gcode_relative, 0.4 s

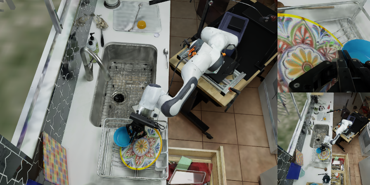R 933 129 127, 74 25 -62, 42 -90 14, 6. Camera 1239 505 1464, -35 -37 -86, -74 68 1

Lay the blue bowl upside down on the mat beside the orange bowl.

G91 G1 X-82.2 Y-31.6 Z38.0 A-3.5 B5.2 C1.4 S0.5
